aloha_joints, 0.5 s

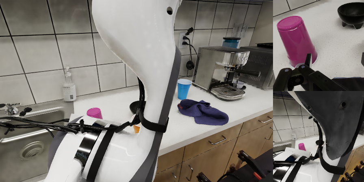R joints 34 36 22 -126 -96 101 -15, 467 293 79, 82 -45 -36, -52 -84 -13, 87. Camera 46 371 451, 82 -38 -43, -42 -91 -1
[0.592, 0.636, 0.380, -2.208, -1.671, 1.767, -0.269, 1.00]

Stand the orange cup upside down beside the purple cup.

[0.646, 0.636, 0.389, -2.256, -1.448, 1.617, -0.261, 1.00]
